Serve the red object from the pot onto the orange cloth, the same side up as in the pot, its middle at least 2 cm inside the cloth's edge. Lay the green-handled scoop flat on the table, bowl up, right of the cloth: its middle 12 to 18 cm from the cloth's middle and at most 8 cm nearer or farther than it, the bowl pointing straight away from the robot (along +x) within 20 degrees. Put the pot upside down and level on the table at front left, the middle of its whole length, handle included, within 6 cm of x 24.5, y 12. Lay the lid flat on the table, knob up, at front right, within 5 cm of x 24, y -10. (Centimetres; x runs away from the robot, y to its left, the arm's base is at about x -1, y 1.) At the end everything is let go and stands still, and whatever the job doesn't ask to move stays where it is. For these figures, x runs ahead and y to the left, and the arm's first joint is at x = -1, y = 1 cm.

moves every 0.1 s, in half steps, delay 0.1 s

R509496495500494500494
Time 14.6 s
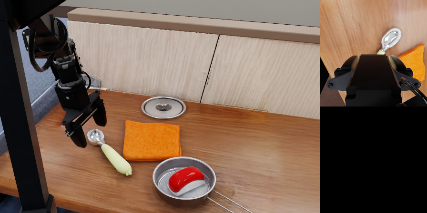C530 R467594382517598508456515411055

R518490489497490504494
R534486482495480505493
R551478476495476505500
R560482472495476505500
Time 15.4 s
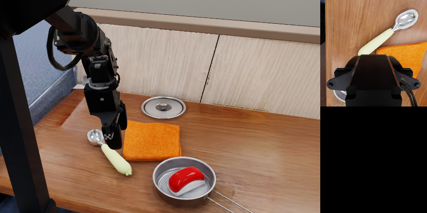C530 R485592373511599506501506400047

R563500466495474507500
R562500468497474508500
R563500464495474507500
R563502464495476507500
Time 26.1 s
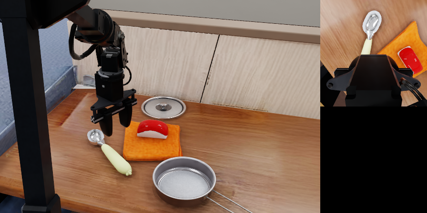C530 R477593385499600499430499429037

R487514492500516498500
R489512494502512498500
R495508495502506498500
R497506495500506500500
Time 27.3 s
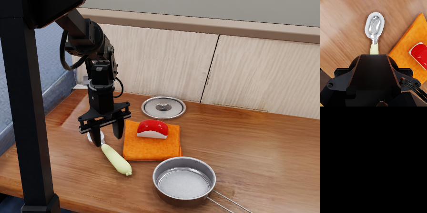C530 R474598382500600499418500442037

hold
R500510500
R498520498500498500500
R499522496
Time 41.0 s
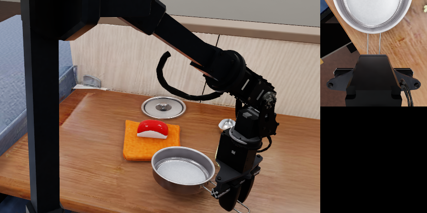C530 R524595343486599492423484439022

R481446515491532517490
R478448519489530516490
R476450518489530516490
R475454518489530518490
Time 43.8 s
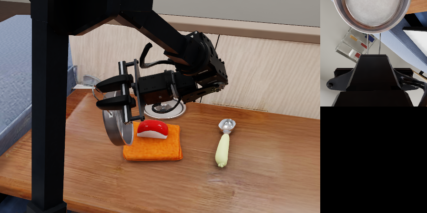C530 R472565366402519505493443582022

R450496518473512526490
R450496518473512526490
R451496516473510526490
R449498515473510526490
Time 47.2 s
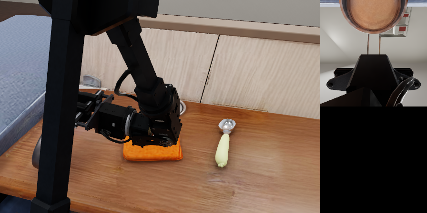C530 R463572371404490527527500596023

R555566485492502476500
R553568487494502475500
R536548490497502483500
R530546491497502481500
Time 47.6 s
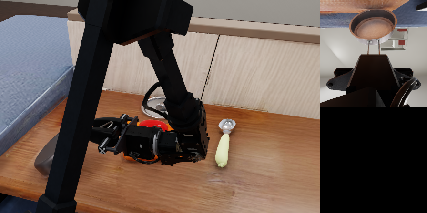C530 R471584368404505528528502596022

R528552491496500477500
R521544494497500481500
R521548494495500481500
R519548495496498479500
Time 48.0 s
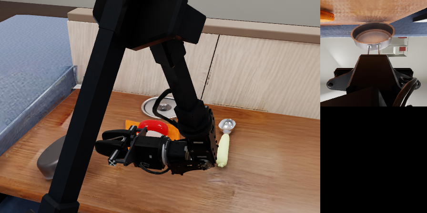C530 R473588368404510528528501596022

R519550495496498477500
R515538495497500483500
R515538495497500483500
R515536497497500483500
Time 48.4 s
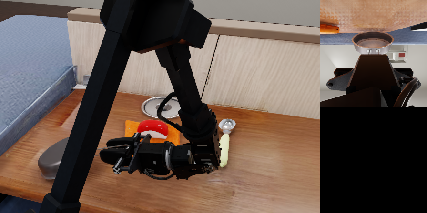C530 R475592367405516528528501596023

R515538497497500483500
R515538495497498483500
R515540495497498481500
R513532496498500486500
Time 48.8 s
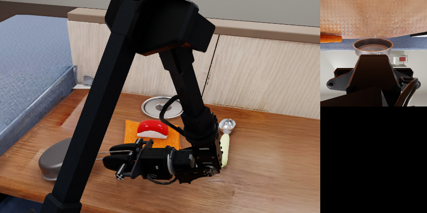C530 R476596367406521527528501596022

R511530496498500487500
R511526496498500487516
R511524496498498487516
R505506495500498498511
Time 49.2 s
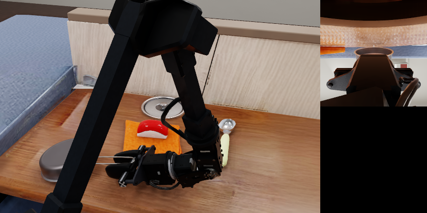C530 R477601367408529528530501596037

R505502497
R505502497
R505502497
R504502499
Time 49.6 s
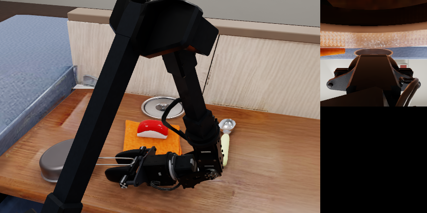C530 R478601367408529528529501596038

hold
hold
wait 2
R519490493
R539484489
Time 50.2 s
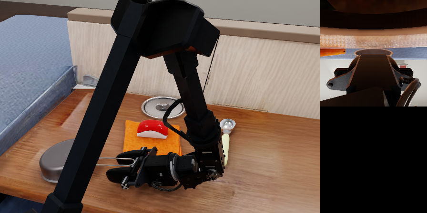C530 R479601366408530526528500596038

R537444498496504497500
R524410512495506493500
R515428541491512484500
R515466564486518475500
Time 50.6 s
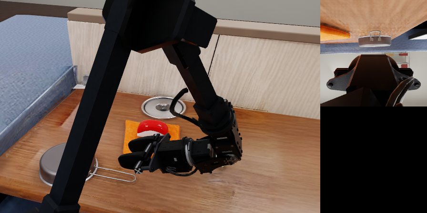C530 R485589368410533529532504595038

R508488548491514484500
R503492553491514484500
R508496568481520480500
R505494554491512484500
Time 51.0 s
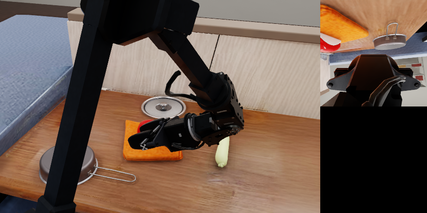C530 R489590378420550535545510589038

R500494555491512484500
R509496566483520481500
R503494551491512484500
R499496551489510484500
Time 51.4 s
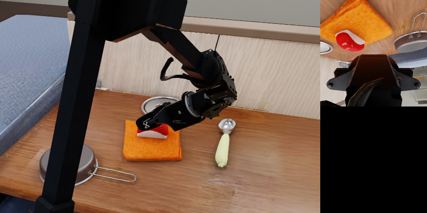C530 R492590390432562539556511582038

R505502562481518480500
R501498551488512486500
R497498550488510486500
R505506562481518480500
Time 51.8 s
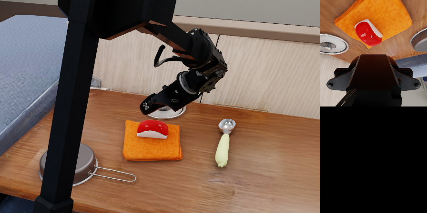C530 R495588399443573539565511575038

R502504549488512486500
R497502550488510486500
R505504564481520480500
R499502551488514486500
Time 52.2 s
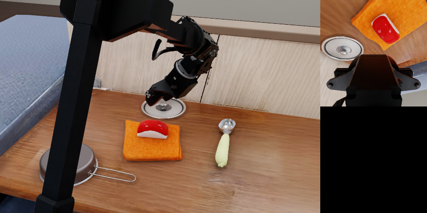C530 R499589410459584536576510564038

R493508552488510486500
R502512557481516480500
R500508547488512486500
R490518535490508490500
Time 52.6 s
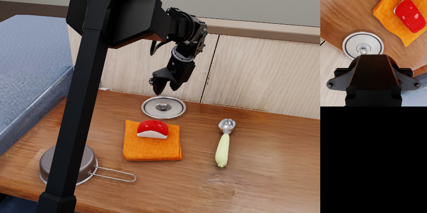C530 R501590420473590533583504556038

R495526530486512489500
R497526530488512490500
R492524523489508492500
R491520519491506494500
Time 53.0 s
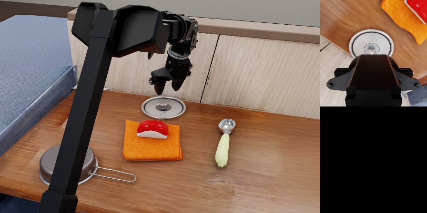C530 R502594425483594528587501549038

R492518513493506495500
R492516511495504495500
R492514511494504497500
R492514511494506497500
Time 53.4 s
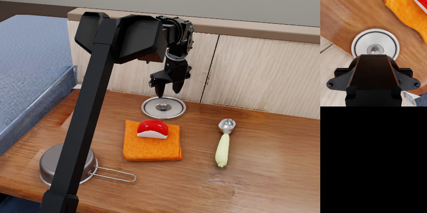C530 R503596427488596525589499546038

R492516509494506497500
R489512506
R489506504
R489504502
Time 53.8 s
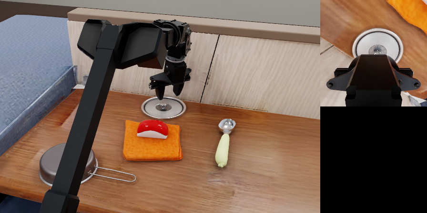C530 R503598428490597524589499545038

R490500500
R490502500
R490500500
R492500501
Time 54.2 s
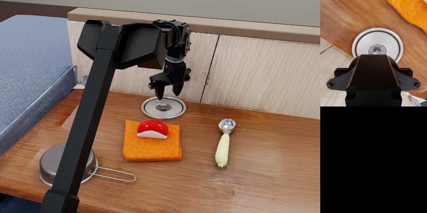C530 R503598428490597523590499544038

R496500499
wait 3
R494508501
R492516501
R492514501
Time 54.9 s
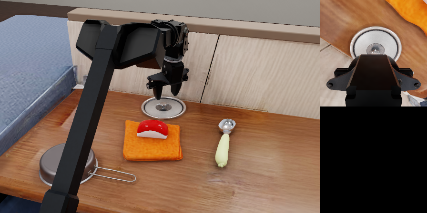C530 R501599428489597522590500544038

R492516499
R496516499
R498518500
R500518500
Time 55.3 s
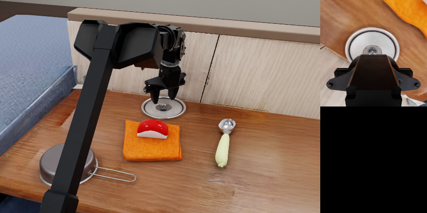C530 R500601428489597523590499545038

R498518500
R498512500500500500494
R500508500500500500494
R498504500500500500488
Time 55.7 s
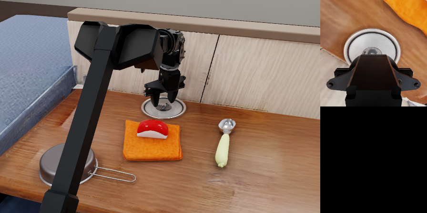C530 R500603428489597522590500544031

R500504500500500500488
R498504500500500500488
R498504500500500500488
R500504500500500500489
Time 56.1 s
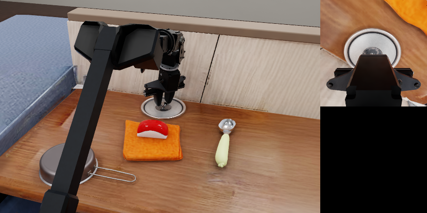C530 R500603428490597523590499544013

R500502498500500500492
R500504498500500500494
R498502500500500500495
hold
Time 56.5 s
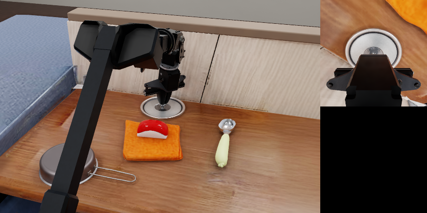C530 R500603429490597523590499544000

hold
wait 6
R500502500500500500534
R500502500500500500534
R500500500500500502524
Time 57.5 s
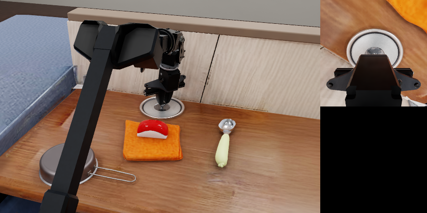C530 R500604428490597522590500544031

R500496502500500500505
R501490504
R502494502
R502494502
R500502500
R496506497500498500500
R499504496
hold
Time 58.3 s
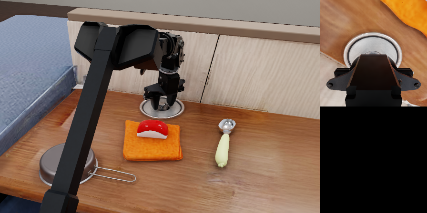C530 R500605428489597522590500544033

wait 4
R500502500500500500494
R500502500500500500494
R498502498500500500488
R500500500500500500488
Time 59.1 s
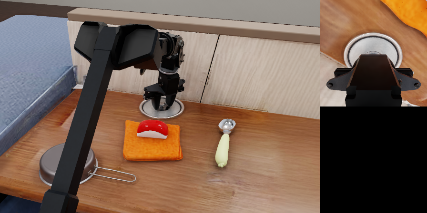C530 R500605428490597522590500544025

R502500500500500500488
R502500500500500500489
R500498500500500500490
R502500500500500500494
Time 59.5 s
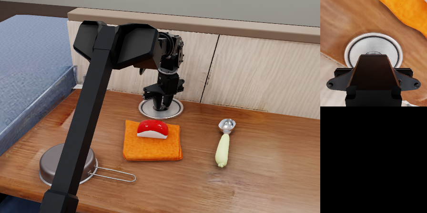C530 R500605428490597522590500544017

R500500502500500500494
R500500500500500500494
R502502500500500500504
R500500500
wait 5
R500480500
R500460500
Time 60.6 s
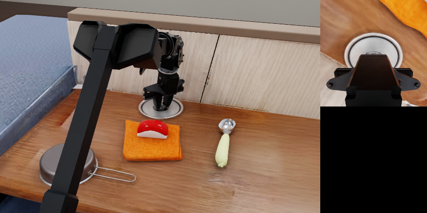C530 R499605427489597521589500545017

R505428485502502500500
R509404471502504498500
R515420450504508499500
R517452438504512499500
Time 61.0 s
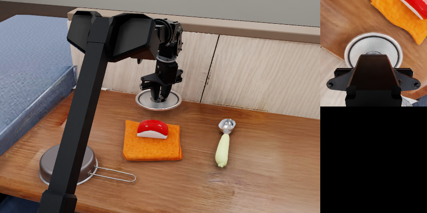C530 R498593422488597520589501545017

R523480425502514500500
R523484451502510498500
R520482453502510498500
R519486440504512499500
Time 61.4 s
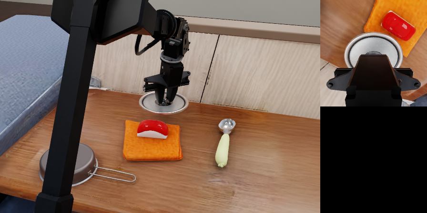C530 R501593411490598520592502538017

R521490427502512498500
R520486453502508498500
R520486453504508499500
R519490440504510499500
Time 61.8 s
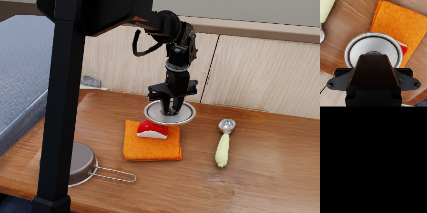C530 R504593398492598520595501532017

R521488427502514500500
R517486452504510499500
R517488452504508499500
R517490440504510499500
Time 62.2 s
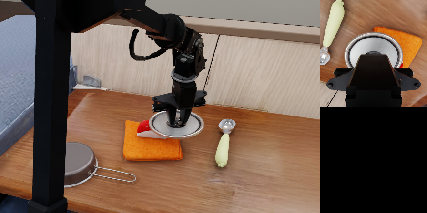C530 R507592389493598520596501527017

R521490427504514501500
R519488452504510499500
R519490452504510499500
R519492440504510499500
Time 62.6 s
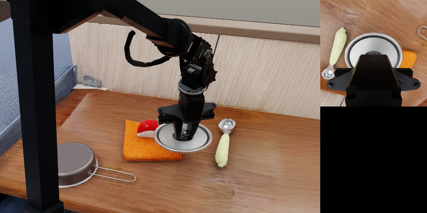C530 R509592378494598521598501522017

R521492425502514498500
R517490452504510499500
R516500454504510499500
R516512442504512499500
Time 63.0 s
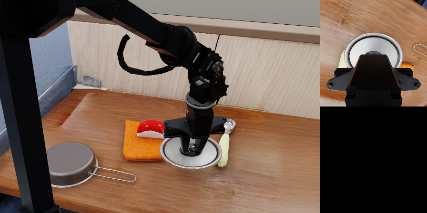C530 R512592367495598522599501516017

R517514438502512498500
R515522460502510498500
R508530479502506498500
R502532486
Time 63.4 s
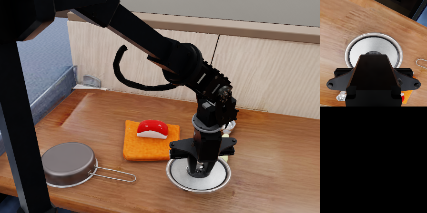C530 R515596358498597523599499511017

R502522490
R501522492
R501520496
R501518496
